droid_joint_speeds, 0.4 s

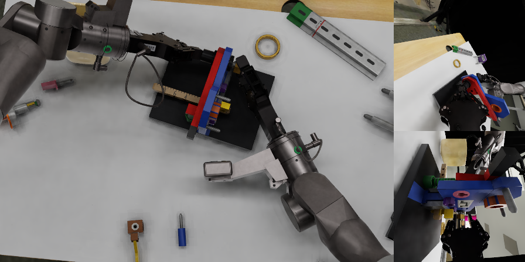R joints 13 26 -60 -63 -55 8 -37, 474 -50 83, 85 52 -1, 2 -1 100, 36. L joints -46 25 67 -48 -67 34 -45, 495 29 79, 10 -86 -50, -53 -47 71, 0. Camera 149 -7 1087, 20 2 -98, 10 -99 0

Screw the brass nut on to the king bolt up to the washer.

[0.00, -0.01, 0.00, 0.03, 0.00, 0.00, -0.02, 0.69, 0.00, 0.00, 0.00, 0.00, 0.00, 0.00, 0.00, 1.00]
